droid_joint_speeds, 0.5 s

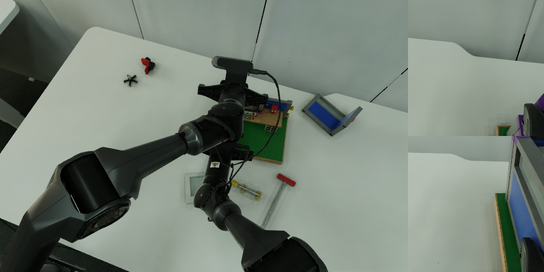R joints 48 145 -86 62 -50 -35, 474 37 60, 94 9 -34, 10 -100 1, 12. L joints -36 137 -111 60 40 -82, 563 46 161, 80 9 -60, 12 -99 1, 15. Camera 164 -1 733, 38 13 -92, 31 -95 0

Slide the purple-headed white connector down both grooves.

[0.00, 0.00, 0.00, 0.00, 0.00, 0.00, 1.00, 0.00, 0.04, 0.04, 0.08, -0.04, -0.10, 1.00]
